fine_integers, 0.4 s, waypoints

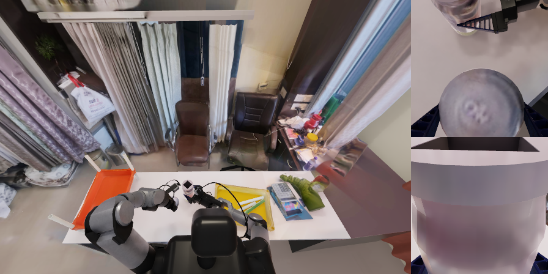R 482 117 132, 56 81 -17, 82 -57 0, 85. L 331 200 278, 26 -25 -93, -69 -72 0, 82. Camera -67 16 1302, 69 -4 -72, -3 -100 2
48171,11678,13153,-17958,-9432,-15121,8534,33119,19951,27818,27462,-11092,5161,8244

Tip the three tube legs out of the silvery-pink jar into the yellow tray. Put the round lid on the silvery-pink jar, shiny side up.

48179,11596,13091,-18014,-9516,-15113,10330,34052,19534,27635,27357,-11292,5134,4182
